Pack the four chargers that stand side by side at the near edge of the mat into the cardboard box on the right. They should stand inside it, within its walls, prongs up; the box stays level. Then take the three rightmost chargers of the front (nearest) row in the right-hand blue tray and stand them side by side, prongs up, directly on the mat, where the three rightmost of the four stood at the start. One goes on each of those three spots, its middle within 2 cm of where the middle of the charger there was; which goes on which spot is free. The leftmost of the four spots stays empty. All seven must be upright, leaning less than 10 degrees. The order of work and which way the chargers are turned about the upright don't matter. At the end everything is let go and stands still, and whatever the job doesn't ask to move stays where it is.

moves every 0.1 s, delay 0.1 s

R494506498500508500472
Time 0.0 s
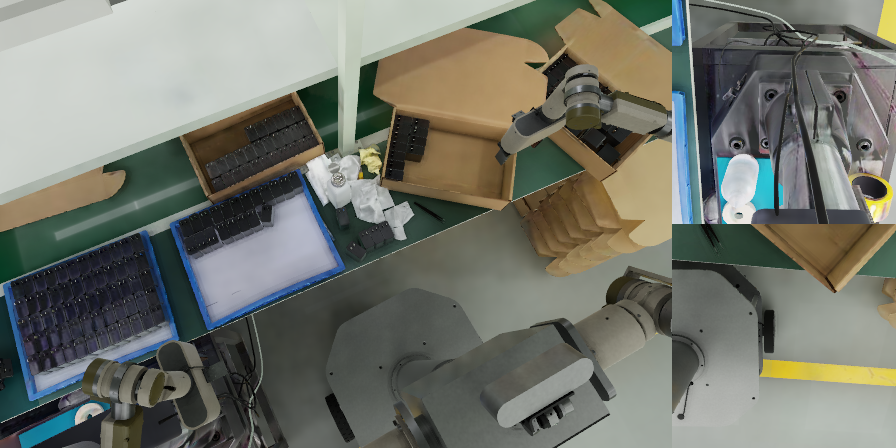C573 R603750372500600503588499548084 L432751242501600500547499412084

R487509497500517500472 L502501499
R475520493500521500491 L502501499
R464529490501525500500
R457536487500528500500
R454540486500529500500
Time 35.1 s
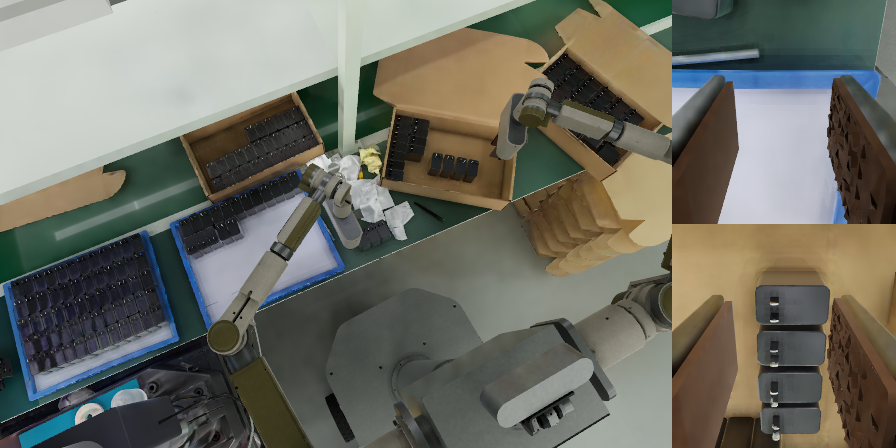C573 R612800397500600499480499402029 L497806337501600501544501410029

R519491492 L474496491
R510496497 L488498496
R503499499 L497499499
hold
hold
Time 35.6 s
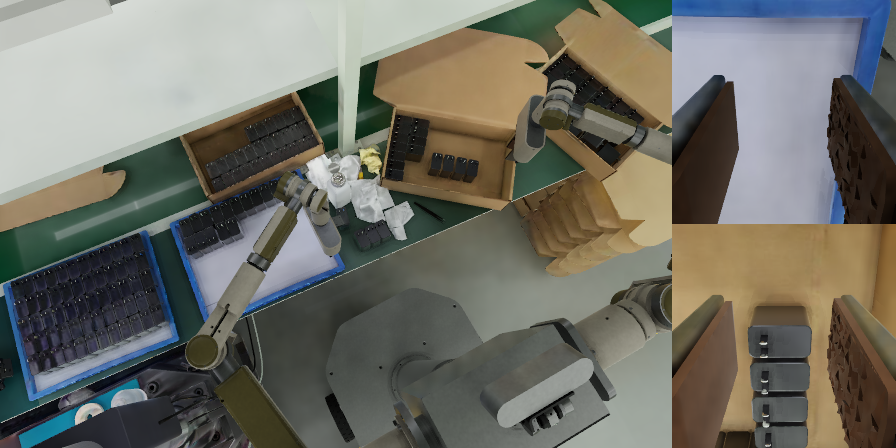C573 R620797394499600499479499402029 L488805333500600501544500410029

hold
hold
hold
hold
hold
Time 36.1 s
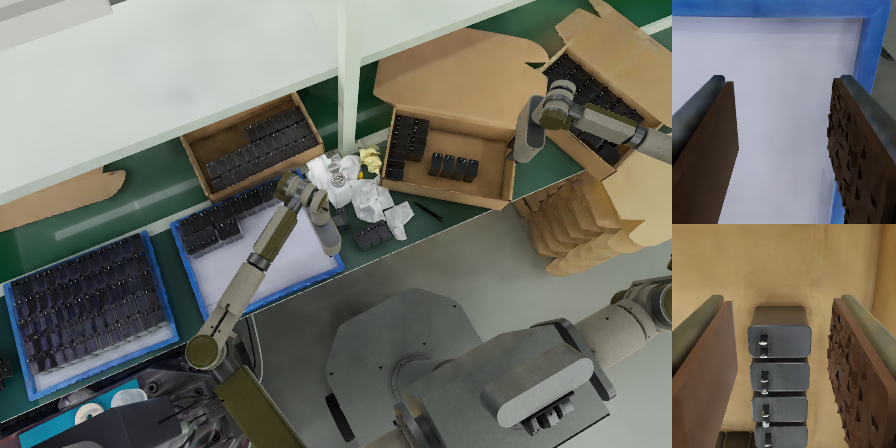C573 R620797394499600499480499402029 L488805333500600501544500410029

hold
hold
hold
hold
hold
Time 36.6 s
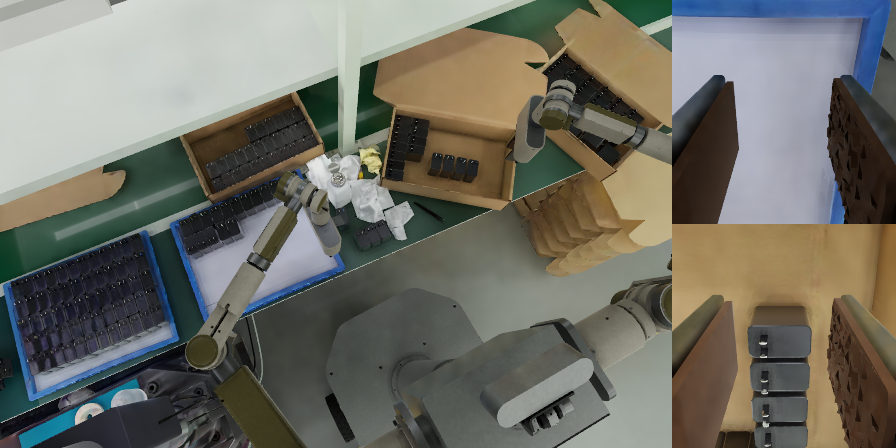C573 R620797394499600499480499402029 L488805333500600501544500410029

done
